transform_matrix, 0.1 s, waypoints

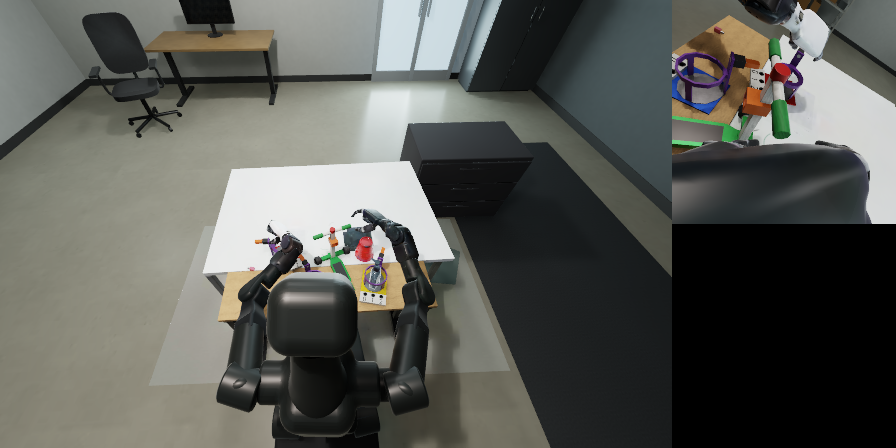R 639 -104 238, -4 87 -50, 85 29 44, 52, tips -55 84 167, -60 153 180, -50 91 113, -69 94 108, -86 95 101. L 630 281 140, -6 73 -68, 100 8 0, 59, tips -5 105 153, -4 186 158, 16 107 102, 27 112 103, 43 113 105. Camera -95 -35 1141, 63 1 -78, 2 -100 0
right matrix: -0.525 0.850 -0.039 0.639 0.406 0.291 0.866 -0.104 0.748 0.439 -0.498 0.238; gripper: 0.052; thumb: -0.055 0.084 0.167; index: -0.060 0.153 0.180; middle: -0.050 0.091 0.113; ring: -0.069 0.094 0.108; little: -0.086 0.095 0.101
left matrix: -0.058 0.996 -0.060 0.630 0.674 0.084 0.734 0.281 0.736 0.002 -0.677 0.140; gripper: 0.059; thumb: -0.005 0.105 0.153; index: -0.004 0.186 0.158; middle: 0.016 0.107 0.102; ring: 0.027 0.112 0.103; little: 0.043 0.113 0.105

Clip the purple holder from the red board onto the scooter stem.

right matrix: -0.521 0.853 -0.037 0.639 0.407 0.286 0.867 -0.104 0.750 0.437 -0.496 0.238; gripper: 0.050
left matrix: -0.059 0.996 -0.060 0.625 0.675 0.084 0.733 0.303 0.736 0.002 -0.677 0.117; gripper: 0.058
